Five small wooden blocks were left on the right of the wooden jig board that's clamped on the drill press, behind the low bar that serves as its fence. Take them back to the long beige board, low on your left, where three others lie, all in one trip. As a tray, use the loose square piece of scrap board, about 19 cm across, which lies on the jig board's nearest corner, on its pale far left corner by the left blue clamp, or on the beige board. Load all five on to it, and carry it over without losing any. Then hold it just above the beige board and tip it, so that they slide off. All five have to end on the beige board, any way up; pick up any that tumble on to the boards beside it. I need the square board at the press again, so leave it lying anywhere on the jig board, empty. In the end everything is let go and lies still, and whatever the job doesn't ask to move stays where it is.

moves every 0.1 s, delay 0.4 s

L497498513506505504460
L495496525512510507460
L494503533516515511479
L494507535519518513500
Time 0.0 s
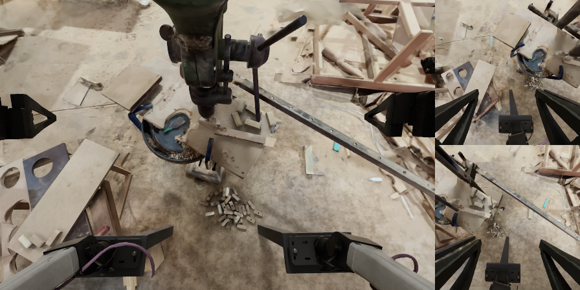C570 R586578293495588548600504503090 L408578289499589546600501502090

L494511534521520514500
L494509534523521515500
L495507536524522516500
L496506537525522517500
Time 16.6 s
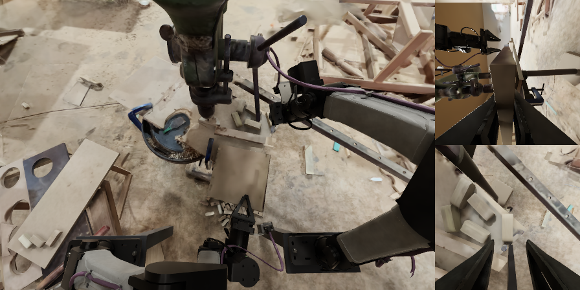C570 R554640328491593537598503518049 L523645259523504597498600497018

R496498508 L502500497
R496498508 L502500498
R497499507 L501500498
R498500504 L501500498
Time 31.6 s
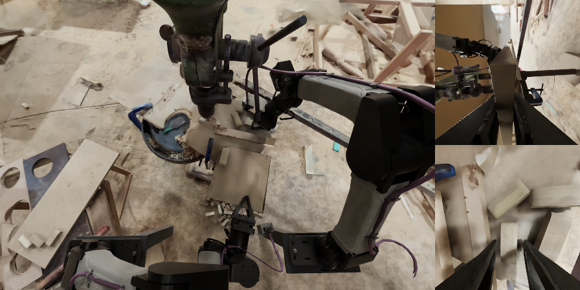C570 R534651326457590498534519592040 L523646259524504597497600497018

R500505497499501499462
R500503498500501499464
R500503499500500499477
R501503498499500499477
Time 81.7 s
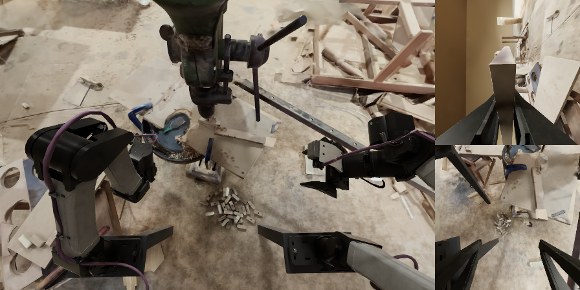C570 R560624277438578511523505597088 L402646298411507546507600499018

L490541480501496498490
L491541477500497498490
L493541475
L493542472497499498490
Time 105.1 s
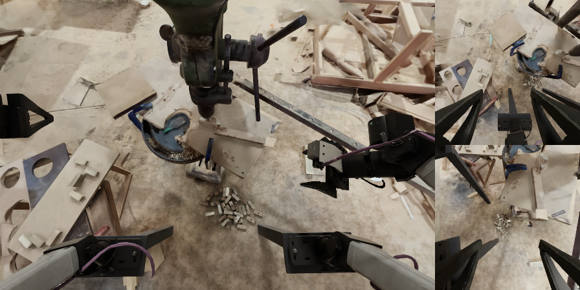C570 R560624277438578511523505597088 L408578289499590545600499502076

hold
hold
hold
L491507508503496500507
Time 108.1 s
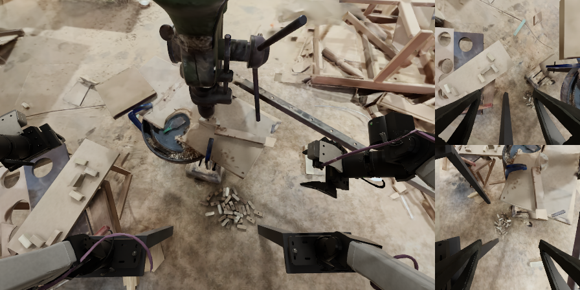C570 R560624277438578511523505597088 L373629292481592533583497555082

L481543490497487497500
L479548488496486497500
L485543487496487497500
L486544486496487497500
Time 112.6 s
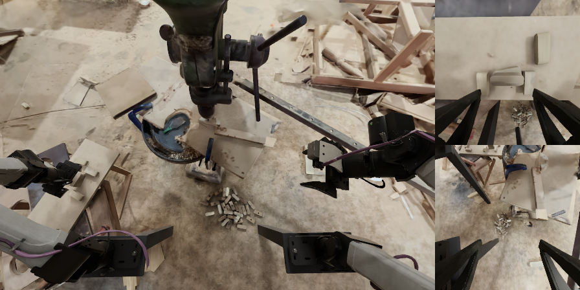C570 R560624277438578511523505597088 L346697278483598506538501592082

L487504510503501504500
L489500509503501503500
L490498508502501503500
L491497508502501503500
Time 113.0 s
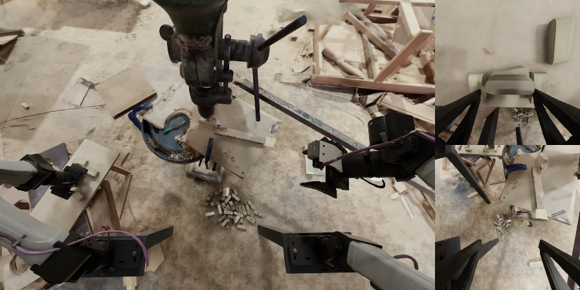C570 R560624277438578511523505597088 L346704277484599505538501593082

L491497507502501503500
L492498507502501503492
L493498506502501502492
L495499504
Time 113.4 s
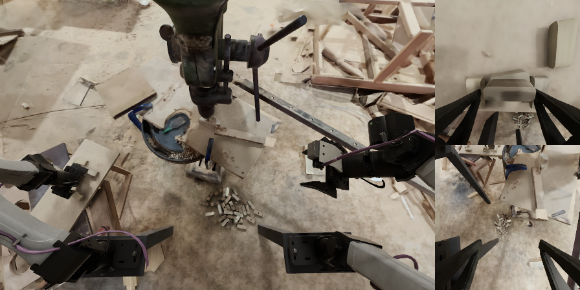C570 R560624277438578511523505597088 L346705277483598506538501593082

L498500502
hold
hold
L501500500500501500460
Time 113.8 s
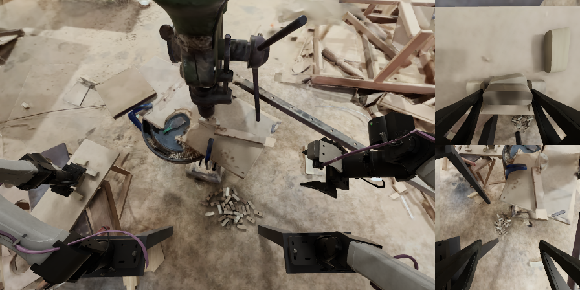C570 R560624277438578511523505597088 L344705279481598507538501593075

L500500500500501500460
L501500500500501500460
L501500500500500500460
L500500500500500500460
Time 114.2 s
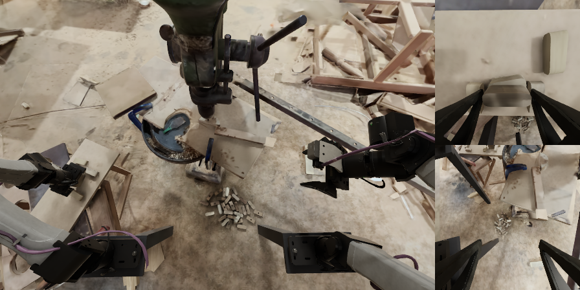C570 R560624277438578511523505597088 L343705279481598507538501592068

hold
hold
L500493498499501498490
L500487497497502496490
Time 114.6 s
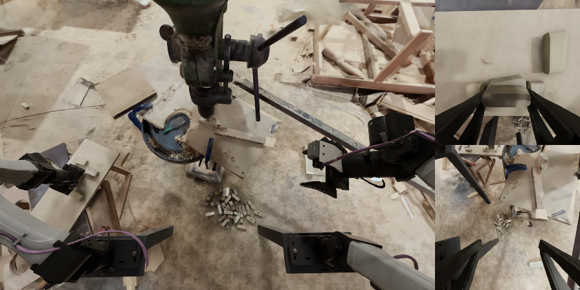C570 R560624277438578511523505597088 L343705279481598507539501592062

L488484501498501497490
L474481506500500499490
L466486510502500502490
L467493511502500502490
L479501508501500500490
L492511503
L500515499499501497490
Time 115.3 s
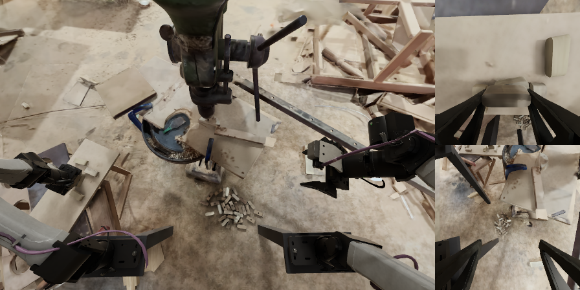C570 R560624277438578511523505597088 L339703279482598506539502592062

L502514498499501497490
L500509500
L497506503
L496505504
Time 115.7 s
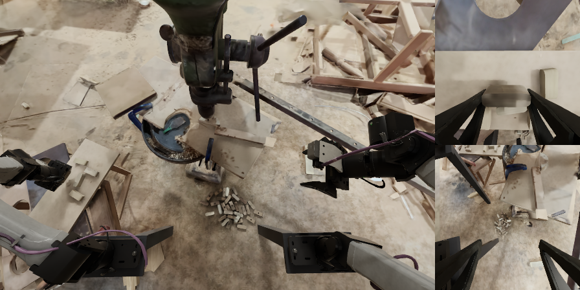C570 R560624277438578511523505597088 L330703282478597508538501592062

L497507504
L499506502
L500505502
L499504502
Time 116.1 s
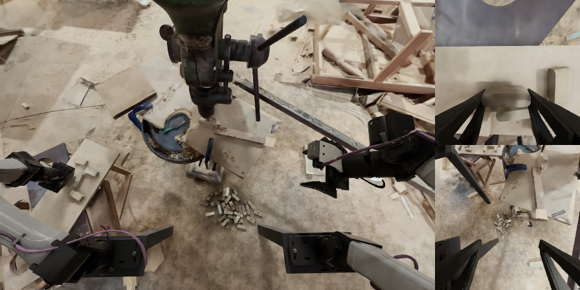C570 R560624277438578511523505597088 L330707281480598507539502592062

L498502503
L498501504
L498499504
L497498504
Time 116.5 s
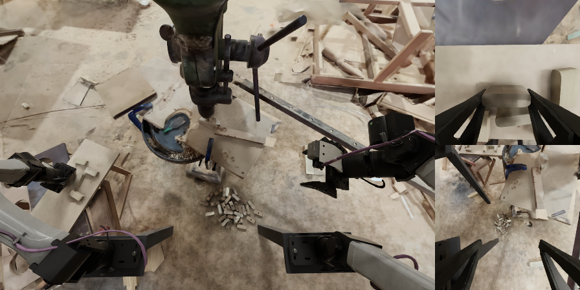C570 R560624277438578511523505597088 L330709281481598506539502592062

L497498504
L498498504
L498499504
L498499503
L499499502
hold
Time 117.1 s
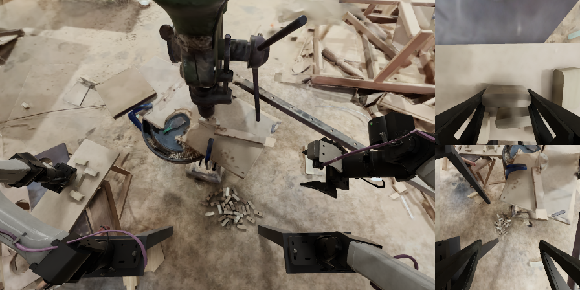C570 R560624277438578511523505597088 L330710281480598506539502592062

hold
hold
L501502499500500499524
L501504499500499499524
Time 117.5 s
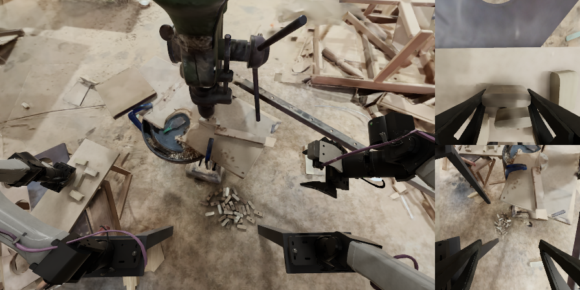C570 R560624277438578511523505597088 L330709282480598507539501592062

L501504499500499499520
L501504499
L505494496498499498500
L507485494497499496500
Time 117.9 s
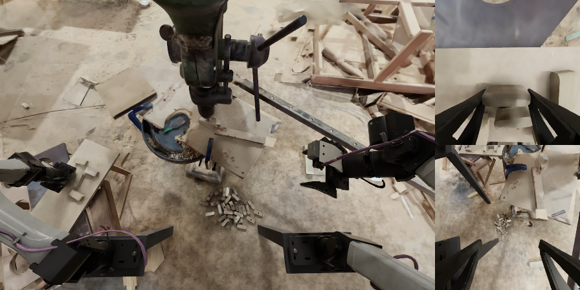C570 R560624277438578511523505597088 L330709282480598508539501592074

L509466494497499496500
L508447496498499498500
L504428499
L499420504502500503500
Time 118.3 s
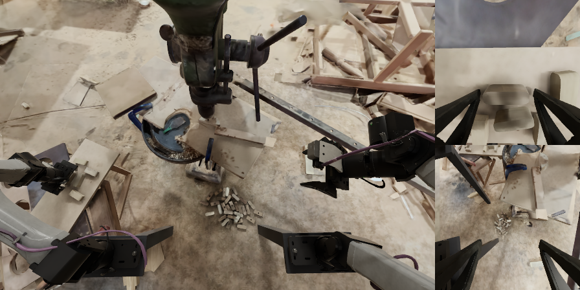C570 R560624277438578511523505597088 L330710282481598507539501592084

L502425502502500503500
L509435498
L513449495500499499500
L514459494
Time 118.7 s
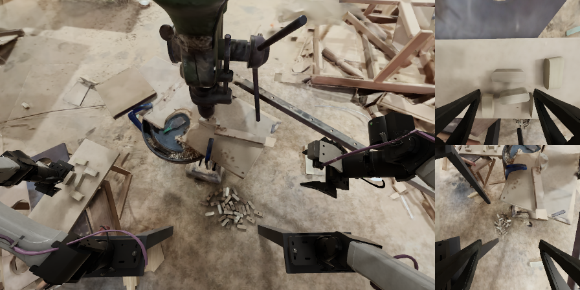C570 R560624277438578511523505597088 L333698280484599505539501592084

L511473495
L509482497
L507488497
L506489498
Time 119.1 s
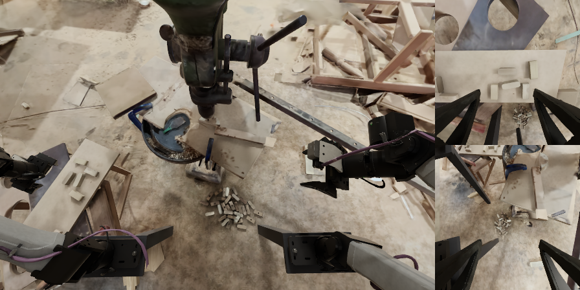C570 R560624277438578511523505597088 L332679281480598508539500592084

L505489499
L504489499
L503489500
L501492502
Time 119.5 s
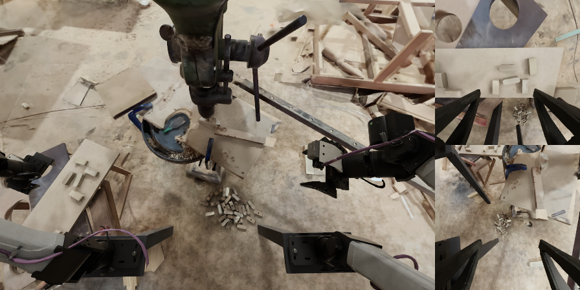C570 R560624277438578511523505597088 L333676280481598507539501592084

L501496502
L502500501
L502502500
hold
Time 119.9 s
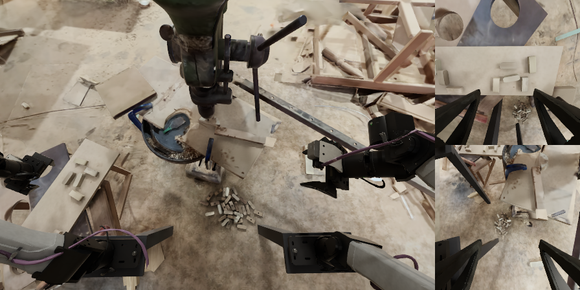C570 R560624277438578511523505597088 L334674279482598507538501592084

hold
hold
hold
hold
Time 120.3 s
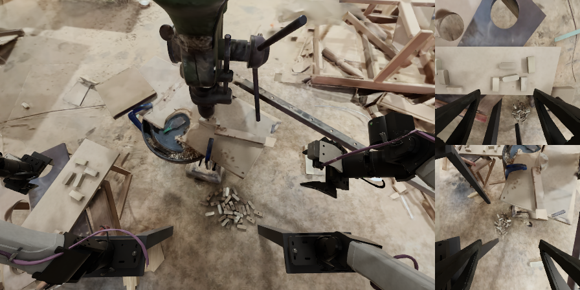C570 R560624277438578511523505597088 L334673279482598507538501593084

hold
hold
hold
hold
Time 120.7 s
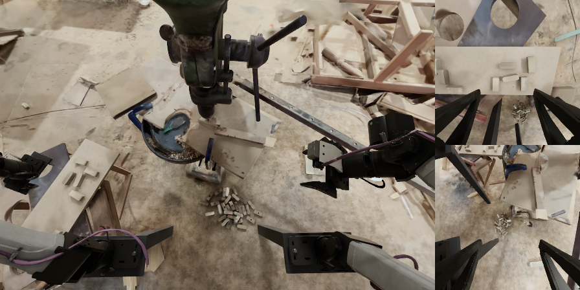C570 R560624277438578511523505597088 L334673279482598507538501593084

hold
hold
hold
hold
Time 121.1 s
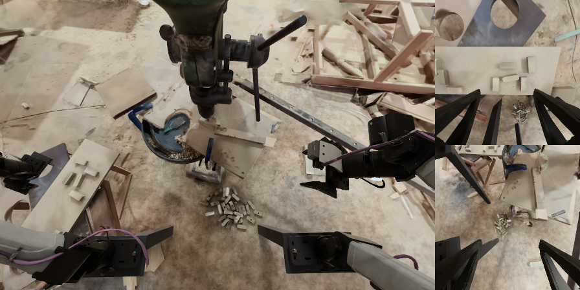C570 R560624277438578511523505597088 L334673279482598507538501593084

done
